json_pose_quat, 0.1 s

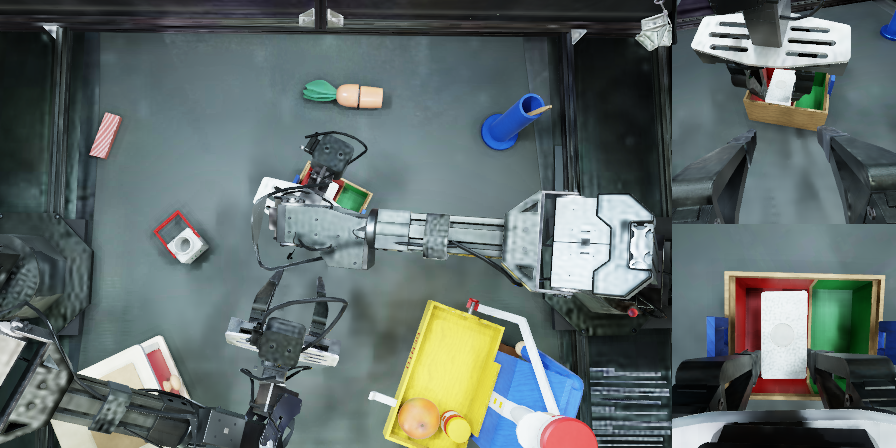R 104 10 42, 23 -13 -97, -45 -89 1, 35. L -8 30 112, 89 -21 -40, -23 -97 1, 49. Camera -7 3 835, 11 -4 -99, -1 -100 4
{"right": {"position": [0.104, 0.010, 0.042], "rotation": [0.035, 0.965, -0.227, 0.126], "gripper": 0.035}, "left": {"position": [-0.008, 0.030, 0.112], "rotation": [0.067, 0.830, -0.095, 0.546], "gripper": 0.049}}

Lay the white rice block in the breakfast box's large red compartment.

{"right": {"position": [0.104, 0.009, 0.042], "rotation": [0.036, 0.965, -0.228, 0.126], "gripper": 0.048}, "left": {"gripper": 0.050}}
